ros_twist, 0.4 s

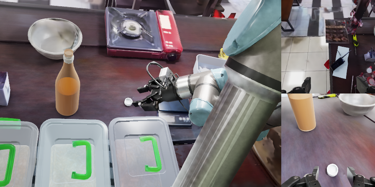R 552 -265 57, 29 64 -71, 91 -40 0, 60. L 380 555 510, 46 0 -89, -1 -100 0, 88. Camera -1 -2 860, 56 -27 -79, -16 -96 22

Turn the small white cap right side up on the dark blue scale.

right_twist: {linear: {x: 0.001, y: 0.001, z: 0.002}, angular: {x: 0.00, y: 0.00, z: 0.00}}
right_gripper: {position: 0.060}
left_twist: {linear: {x: 0.000, y: 0.000, z: 0.000}, angular: {x: 0.00, y: 0.00, z: 0.00}}
left_gripper: {position: 0.088}
